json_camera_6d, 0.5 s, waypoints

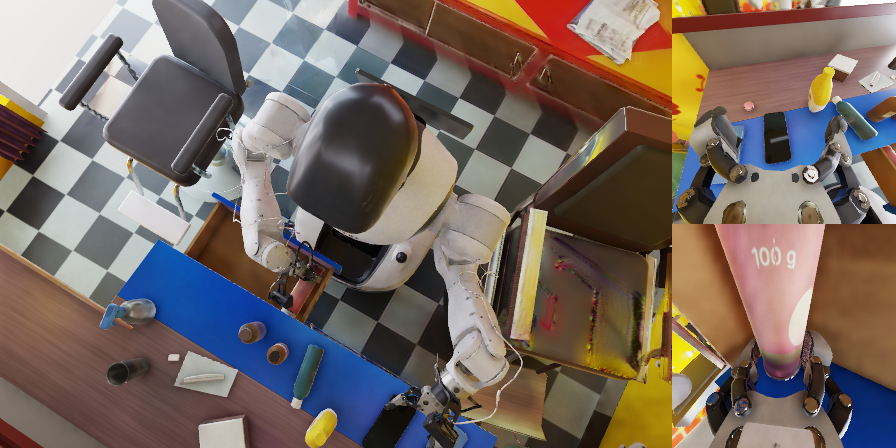R -78 168 1326, 47 40 79, -74 -30 60, 62. L 160 479 955, -68 73 12, -72 -69 12, 120. Camera 2112, 0 -19 -98
{"right": {"position": [-0.078, 0.168, 1.326], "rotation": [-0.476, 0.866, -0.155, -0.743, -0.302, 0.597], "gripper": 0.062}, "left": {"position": [0.160, 0.479, 0.955], "rotation": [-0.172, 0.005, -0.985, -0.716, -0.688, 0.122], "gripper": 0.120}}

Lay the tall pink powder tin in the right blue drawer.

{"right": {"position": [-0.074, 0.170, 1.339], "rotation": [-0.467, 0.876, -0.120, -0.737, -0.311, 0.600], "gripper": 0.022}, "left": {"position": [0.160, 0.479, 0.955], "rotation": [-0.172, 0.005, -0.985, -0.716, -0.688, 0.122], "gripper": 0.120}}
